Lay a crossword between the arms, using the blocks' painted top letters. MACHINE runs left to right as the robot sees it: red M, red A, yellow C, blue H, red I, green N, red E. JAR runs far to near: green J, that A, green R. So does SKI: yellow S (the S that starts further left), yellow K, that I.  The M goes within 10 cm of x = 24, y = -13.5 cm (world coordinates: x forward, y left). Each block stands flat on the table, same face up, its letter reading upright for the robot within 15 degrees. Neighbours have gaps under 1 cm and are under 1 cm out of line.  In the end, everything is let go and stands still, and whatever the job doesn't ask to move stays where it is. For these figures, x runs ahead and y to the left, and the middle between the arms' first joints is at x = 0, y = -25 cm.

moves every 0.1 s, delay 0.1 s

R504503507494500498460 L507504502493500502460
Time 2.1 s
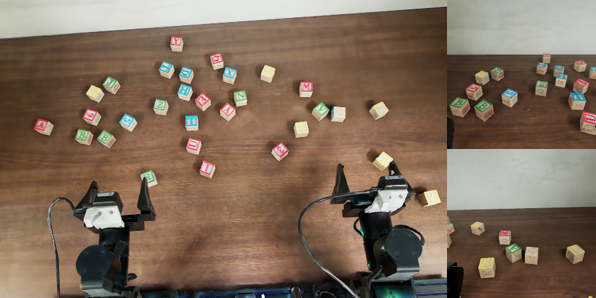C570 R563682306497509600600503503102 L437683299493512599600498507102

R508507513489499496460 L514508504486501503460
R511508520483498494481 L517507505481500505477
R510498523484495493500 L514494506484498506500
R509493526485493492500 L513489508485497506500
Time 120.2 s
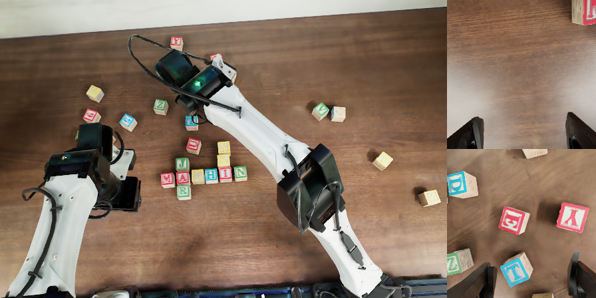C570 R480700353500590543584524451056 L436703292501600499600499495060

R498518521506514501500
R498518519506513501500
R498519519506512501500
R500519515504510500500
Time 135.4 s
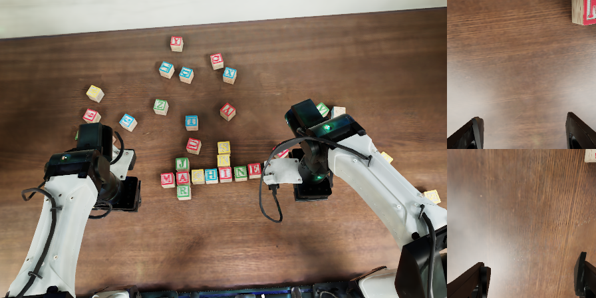C570 R533704300492599491493508599065 L436703292501600499600499496060

R518494502507500495500
R515493503507500497500
R514494503506500497500
R513494503506500497500
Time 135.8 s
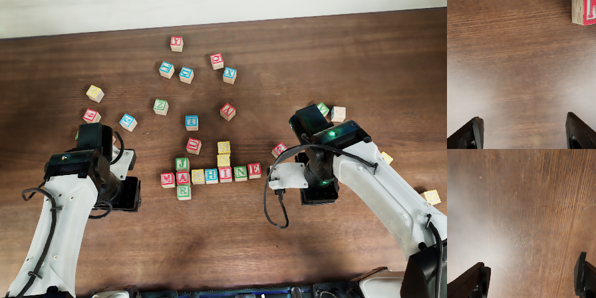C570 R537704299497600494493506600065 L436703292501600499600499496060

R514495502506500497500
R513495503506500498500
R510494504505500499500
R507493505505499499500
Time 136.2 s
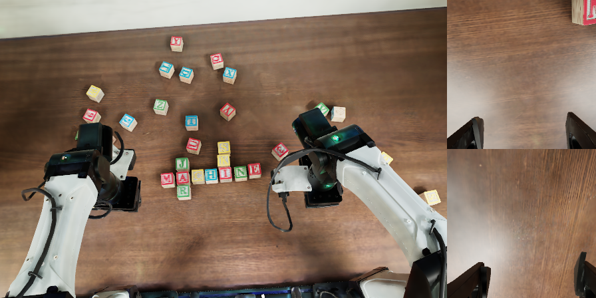C570 R540705298500600495494505600065 L436703292501600499600499496060

R506493505504499500500
R505493505504499500500
R505493504504500500500
R504494504504500500500
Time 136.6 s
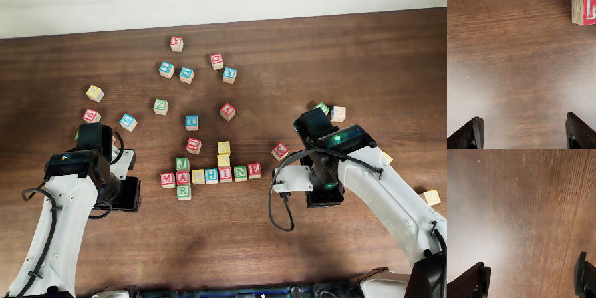C570 R541704298501600496493504600065 L436703292501600499600499496060

R502496503
R501499501
hold
hold
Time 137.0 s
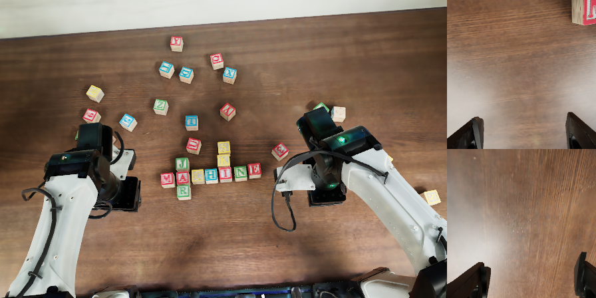C570 R541703299500600499493501600065 L436703292501600499600499496060

hold
hold
hold
hold
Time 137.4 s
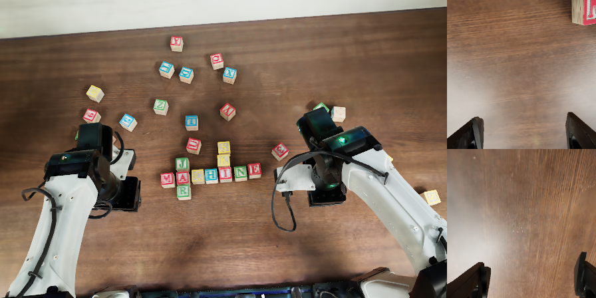C570 R541703299501600499493501600065 L436703292501600499600499496060

hold
hold
hold
hold
